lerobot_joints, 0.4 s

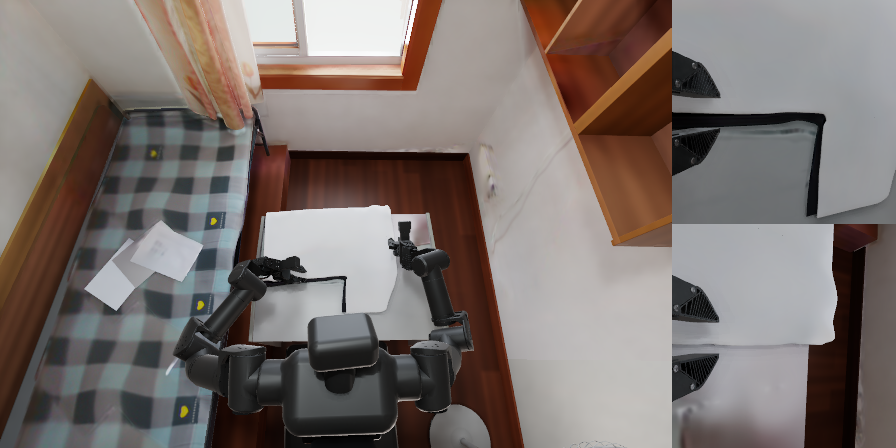R joints -17 -29 9 -100 -58 69 -30, 537 -272 57, 57 4 -82, 5 -100 -1, 30. L joints -14 48 -33 -111 -4 32 -64, 377 147 64, 4 -57 -82, -100 -6 0, 30. Camera 49 3 1367, 40 0 -92, -1 -100 0
{"right_j1.pos": -16.7, "right_j2.pos": -28.6, "right_j3.pos": 8.8, "right_j4.pos": -99.7, "right_j5.pos": -57.6, "right_j6.pos": 68.7, "right_j7.pos": -30.1, "right_grip.pos": 28, "left_j1.pos": -14.2, "left_j2.pos": 48.4, "left_j3.pos": -33.1, "left_j4.pos": -111.3, "left_j5.pos": -3.5, "left_j6.pos": 31.7, "left_j7.pos": -64.3, "left_grip.pos": 27}

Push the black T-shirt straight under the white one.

{"right_j1.pos": -16.0, "right_j2.pos": -30.3, "right_j3.pos": -3.6, "right_j4.pos": -108.5, "right_j5.pos": -69.1, "right_j6.pos": 81.8, "right_j7.pos": -37.3, "right_grip.pos": 29, "left_j1.pos": -8.6, "left_j2.pos": 58.3, "left_j3.pos": -22.4, "left_j4.pos": -123.8, "left_j5.pos": 4.1, "left_j6.pos": 36.0, "left_j7.pos": -66.8, "left_grip.pos": 28}
